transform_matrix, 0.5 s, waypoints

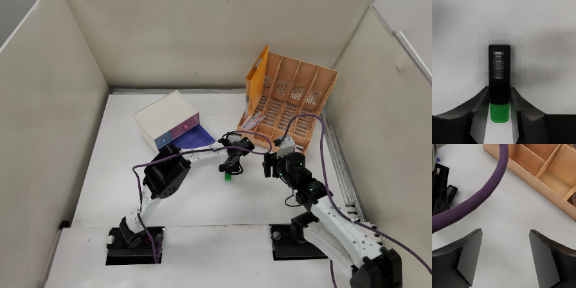R 253 -218 144, 84 23 -49, 26 -96 0, 59. L 285 -57 24, 41 -4 -91, -11 -99 -1, 27. Camera -171 22 969, 52 -2 -85, -2 -100 1
right matrix: 0.473 0.263 0.841 0.253 0.129 -0.965 0.229 -0.218 0.872 0.000 -0.490 0.144; gripper: 0.059
left matrix: 0.906 -0.113 0.409 0.285 -0.105 -0.994 -0.041 -0.057 0.411 -0.005 -0.912 0.024; gripper: 0.027

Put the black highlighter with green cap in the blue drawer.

right matrix: 0.481 0.265 0.836 0.253 0.130 -0.964 0.231 -0.218 0.867 -0.003 -0.498 0.144; gripper: 0.060
left matrix: 0.639 -0.620 0.454 0.307 -0.643 -0.755 -0.128 0.030 0.422 -0.210 -0.882 0.140; gripper: 0.000
